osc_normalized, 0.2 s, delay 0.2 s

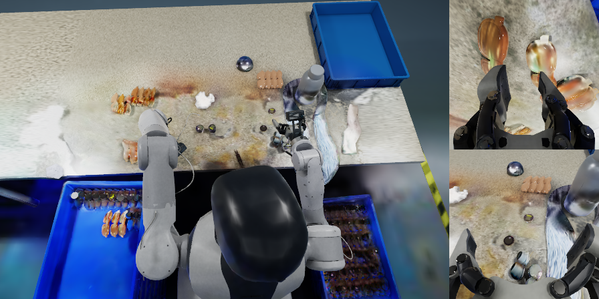R 555 -240 207, 96 15 -24, 15 -99 -3, 126. L 498 330 55, -1 0 -100, -74 68 1, 38. Camera -42 47 1202, 41 0 -91, -4 -100 -1

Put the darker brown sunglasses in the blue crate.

[0.000, 0.000, 0.000, 0.000, 0.000, 0.000, -1.00, 0.028, -0.028, -0.003, 0.002, 0.000, -0.044, 0.34]
